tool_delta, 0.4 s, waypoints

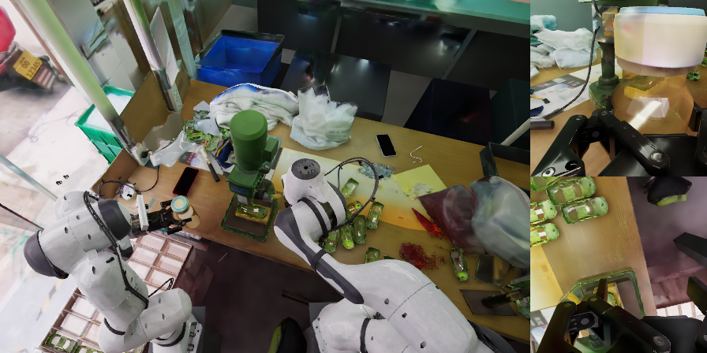R 91 917 372, 0 100 0, -54 0 -84, 88. L -325 1098 499, 93 10 35, 36 -1 -93, 72. Camera 1263, -1 86 52, 100 1 0

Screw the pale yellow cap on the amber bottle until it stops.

R494474504500500466501 L512620610471500504460
